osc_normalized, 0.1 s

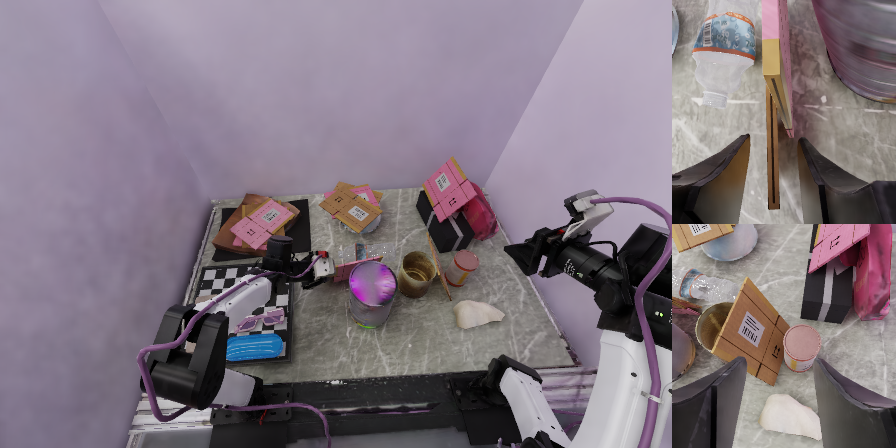R 220 -313 347, 90 26 -34, 28 -96 0, 48. L 318 101 99, 27 -84 -47, -94 -13 -31, 34. Camera -82 72 826, 63 -1 -78, -5 -100 -3

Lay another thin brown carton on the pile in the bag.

[0.000, 0.000, 0.000, 0.000, 0.000, 0.000, -0.08, -0.004, 0.002, -0.005, 0.000, 0.000, 0.000, 0.24]
